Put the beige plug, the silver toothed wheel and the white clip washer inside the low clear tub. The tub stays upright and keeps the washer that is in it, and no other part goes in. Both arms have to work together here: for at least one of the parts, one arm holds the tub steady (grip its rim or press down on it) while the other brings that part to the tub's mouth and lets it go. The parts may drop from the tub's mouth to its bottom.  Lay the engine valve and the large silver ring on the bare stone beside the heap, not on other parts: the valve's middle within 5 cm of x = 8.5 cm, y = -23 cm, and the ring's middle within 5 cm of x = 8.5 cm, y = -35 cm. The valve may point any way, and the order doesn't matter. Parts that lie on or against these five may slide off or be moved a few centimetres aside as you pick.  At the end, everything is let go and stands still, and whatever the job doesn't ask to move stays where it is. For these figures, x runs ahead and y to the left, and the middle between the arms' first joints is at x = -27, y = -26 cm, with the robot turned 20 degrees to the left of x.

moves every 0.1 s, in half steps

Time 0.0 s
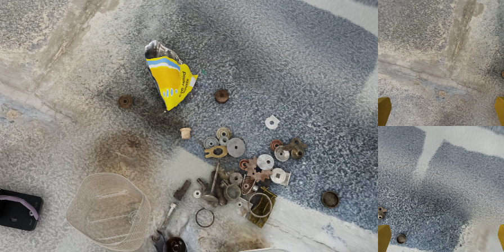C570 R624632309510588546598500479094 L402632348510589544599497483094

R477516506497506503460 L526504487500502500460
R455532511491510504460 L551508475502504500460
R440542515489516507477 L569510464502504500460
R440540515491524504495 L571504461506500500475
R442540515491528504500 L567504462506496500487
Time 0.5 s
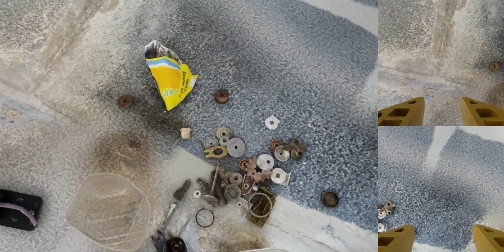C570 R612640311507592539598501478051 L415634342514589543597498474031

R444540516491530504500 L563508463504494499500
R447542518491532506500 L561508466504492499500
R445546520489532507500 L562508468504490499500
R443546519489532505500 L562508468506490499500
R441546521491530504500 L560508468506488499500
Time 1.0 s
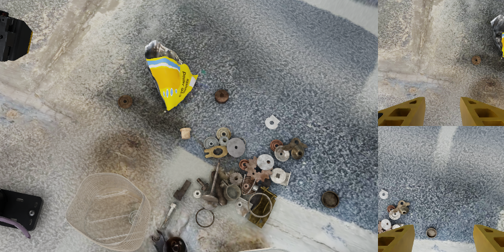C570 R598649314508595529594502467051 L431637334515589543595499468030

R441544521491530504500 L557508465506488499500
R443544519491530506500 L555508463508490498500
R441544519491530506500 L551514458506490500500
R439544520491528506500 L548516455506490500500
R437546520491528504500 L541520450506490500500
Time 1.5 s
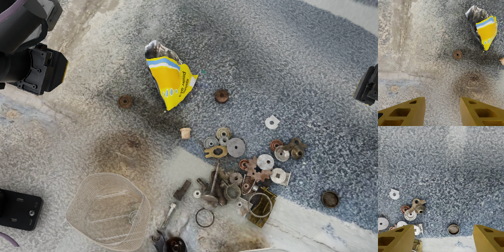C570 R585659317507598519590502456051 L445640323517588544593500464030

R436544523491528504500 L534522446506490500500
R434540523493528506500 L524524440506490500500
R431534528496526507500 L517524438506490499500
R427528531498526509500 L508524436506490499500
R424526532497526511500 L502522434508492498500
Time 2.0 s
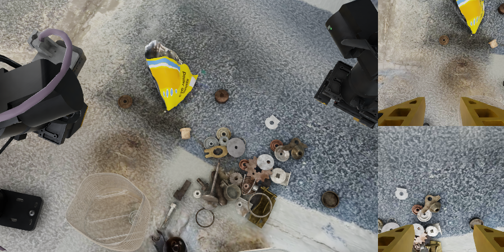C570 R572671319509599507583497445051 L451646307517588544591503459030

R421528530497526511500 L495518433509492496500
R421530530495524512500 L489518435509490494500
R421534529495524514500 L488516435508490492500
R423536528495524514500 L488516435508490490500
R428544525495524512500 L488520437508490490500
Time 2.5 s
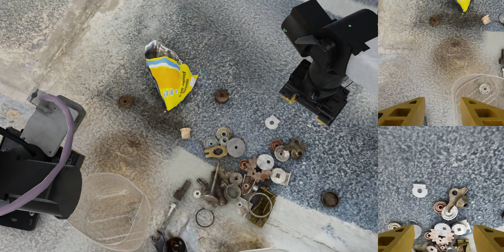C570 R559681323505600499576496435051 L450651290518587545589505455030

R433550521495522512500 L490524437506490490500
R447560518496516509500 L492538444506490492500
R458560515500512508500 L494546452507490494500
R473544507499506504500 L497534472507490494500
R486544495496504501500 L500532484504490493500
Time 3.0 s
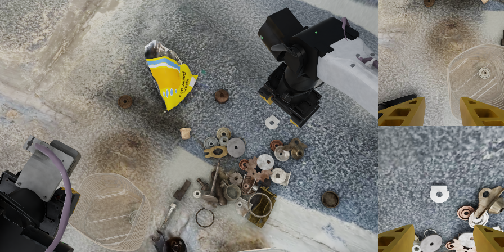C570 R552691326501600499571499430051 L447659279518587547589506455030

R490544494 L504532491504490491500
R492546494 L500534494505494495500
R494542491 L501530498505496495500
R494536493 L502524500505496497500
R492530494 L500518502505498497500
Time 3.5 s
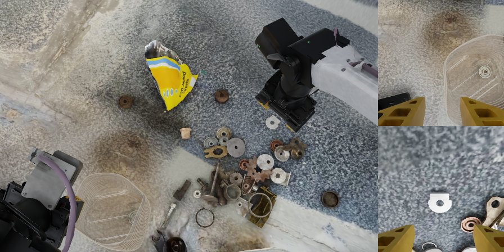C570 R551698326500600498571499430051 L447666277518586547590504457030

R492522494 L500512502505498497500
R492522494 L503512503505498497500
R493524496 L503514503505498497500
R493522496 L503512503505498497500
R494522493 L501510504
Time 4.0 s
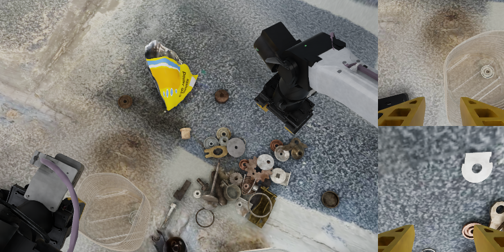C570 R551701326501600498571498430051 L447669277518586547591504458030

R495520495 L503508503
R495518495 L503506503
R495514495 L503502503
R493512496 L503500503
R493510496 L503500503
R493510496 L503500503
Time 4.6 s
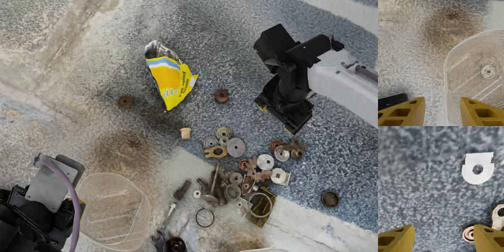C570 R551702326501600498571498430051 L447670277518586548591504458030

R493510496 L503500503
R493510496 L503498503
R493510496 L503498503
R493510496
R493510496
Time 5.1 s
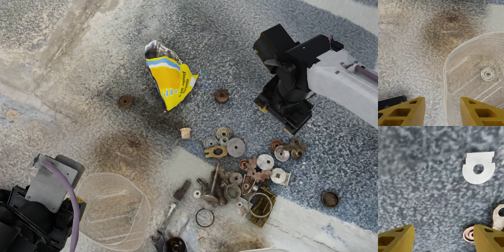C570 R551702326501600498571498430051 L447670277519585549591504459030

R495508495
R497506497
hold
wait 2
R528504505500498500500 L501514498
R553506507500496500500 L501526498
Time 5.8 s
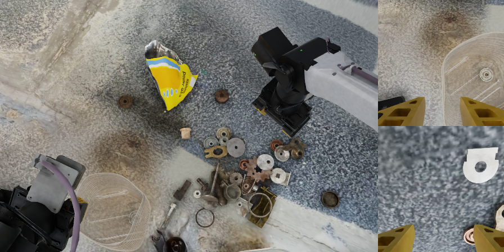C570 R551704325501600497571497429051 L448671277519585549591503459030

R553502507500494500500 L500524500
R558494516502492501500 L498518500
R548488519507490502500 L500514498
R546486517507490502500 L498516500
R533478514507492502500 L498510500
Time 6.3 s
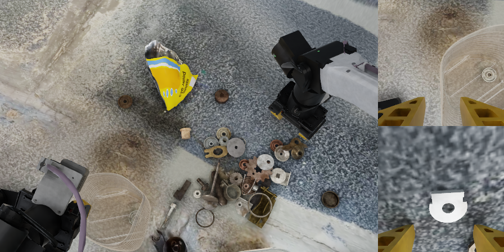C570 R561709325502600493572494431051 L448675277519585549591504459030

R523480517509494504500 L498508500
R517486516509494504500 L498508499
R518490514509496502500 L498510499
R518492512506498500500 L498508499
R518498512 L498508500
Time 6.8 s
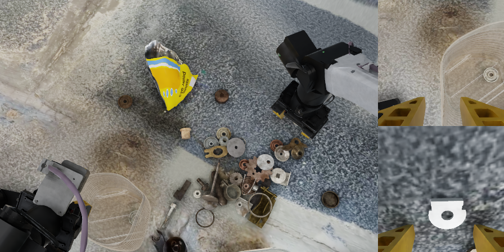C570 R562709326500600495574496433051 L448676277519585550591504459030

R518504512 L498508500
R517506510 L498506500
R518508508
R520512505
R519512503
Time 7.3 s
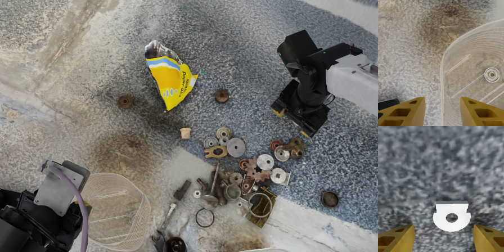C570 R561709327499600497574498433051 L448677277519585550591504459030

R519512503
R519512503
R519512503
R519512503
R519512503
R519512503
R519512503
R519502503
R519492503
R528492505
R537492507
R535492510
R531494507
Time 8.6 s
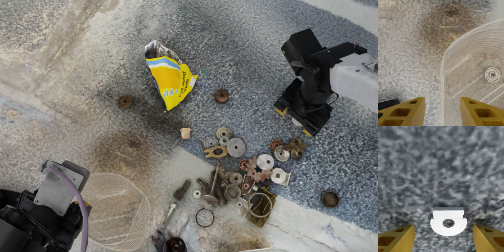C570 R563709327498600497574499433051 L448677277519585550591504459030

R524496504
R523500502
R523504502
R525506502
R525508502
R518508499
R512508499
R508508500
R508508500
R513508501
R513508501
R513508501
R513508501
R513508501
R513508501
R513508501
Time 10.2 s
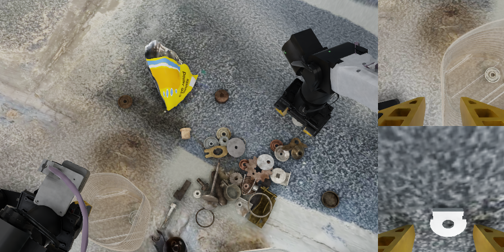C570 R563709327498600497574499433051 L448677277519585550591504459030

R513508501501500496460 L500500500500500500470
R513508501501500496460 L500500500500500500470
R512508499499500496471 L500500500500500500491
R512508497499500496473
R512508497499500496473
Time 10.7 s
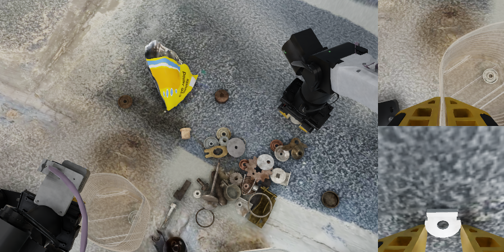C570 R563710328498600498574500433029 L448677277520584550591503459002

R512508497499500496473
R512508497
R512508497
R512508497
R512508497
R512508497
R512508497
R512508497
R512508497
R512508497
R512508497
R512480499508486498490
R512452499515472502490
R510426499524460504490
R504402507531452509490
R490394511536450511490
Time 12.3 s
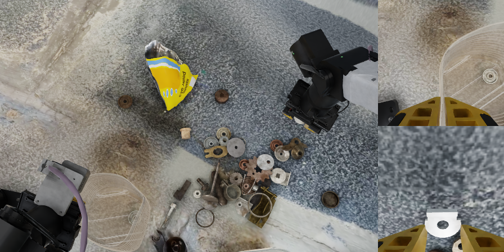C570 R564702326495600506584507446029 L448677277520584550591503459002

R482402503536448511490
R470420487532448512490
R459428477532446511490
R446436468532446511490
R439442464532446512490
